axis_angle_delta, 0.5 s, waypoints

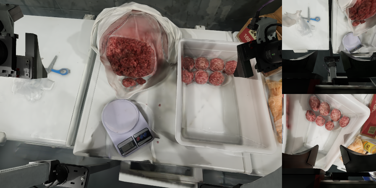R 422 -304 211, 38 21 -90, 47 -89 -1, 80. L 273 349 310, 47 -2 -88, -1 -100 2, 87. Camera 93 18 691, 37 5 -93, 13 -99 0

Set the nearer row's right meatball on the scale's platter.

right position: 4.4 2.1 -9.6; rotation: 0.09 -0.15 0.98 17.5; gripper: 8.0
